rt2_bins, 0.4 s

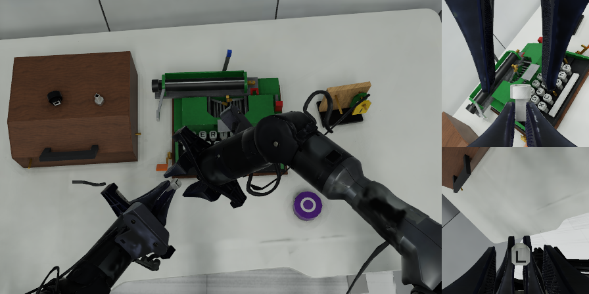R 255 29 228, 1 65 -76, -64 -58 -51, 35. L 245 57 207, 77 -54 -34, -64 -57 -52, 8. Camera 23 -17 946, 37 -2 -93, -7 -100 0

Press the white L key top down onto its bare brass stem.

0 128 131 125 128 128 128 167 128 128 128 128 128 128 255
